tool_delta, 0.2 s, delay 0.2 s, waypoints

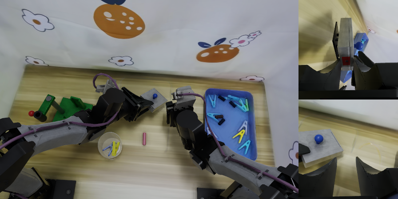R 94 771 291, -23 37 90, 97 1 25, 37. L 5 773 291, 61 53 58, 38 -84 37, 23. Camera 862, 1 93 37, 100 -1 0

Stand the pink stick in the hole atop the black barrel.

R499480493497477508499 L528510460509494514477
